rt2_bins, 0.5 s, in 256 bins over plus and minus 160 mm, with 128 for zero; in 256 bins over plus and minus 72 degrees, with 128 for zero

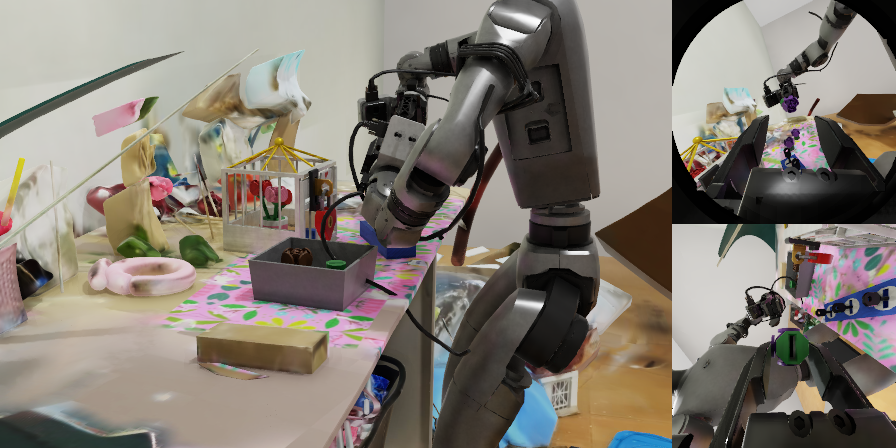R 193 -150 181, -7 96 -27, 2 -26 -96, 37. L 171 1 176, 6 -95 31, -94 -16 -30, 52. Camera -66 1226 368, 26 -94 -24, -96 -26 0

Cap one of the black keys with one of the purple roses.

0 118 179 130 174 129 101 160 128 128 128 128 128 128 90
